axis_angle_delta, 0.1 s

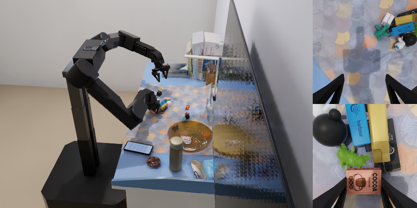R 351 114 16, 18 26 -95, 81 -58 0, 53. L 389 357 129, 28 -24 -93, -65 -76 0, 68. Camera 534 -1550 1217, -8 82 -56, 100 10 0

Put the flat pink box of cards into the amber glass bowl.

right position: 0.0 0.0 3.0; rotation: 0.50 -0.70 0.51 0.4; gripper: 1.2
left position: 0.0 0.0 0.0; rotation: 0.45 0.81 0.38 0.1; gripper: 6.9
